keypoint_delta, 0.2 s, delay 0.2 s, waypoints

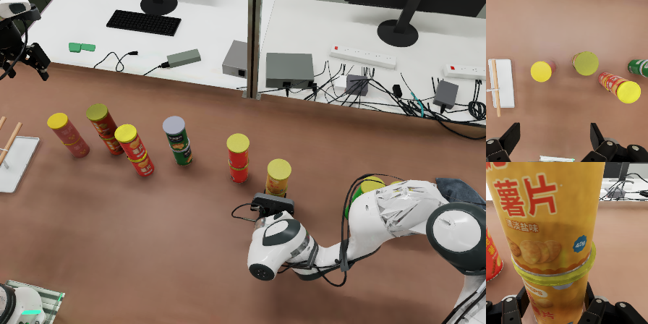R 111 1042 475, 19 47 86, 98 0 -22, 67. L -567 639 630, -1 100 -7, 99 0 -11, 88. Camera 1083, 0 86 50, 100 0 0

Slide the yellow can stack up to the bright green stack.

R559491492606498481518498471 L500500500
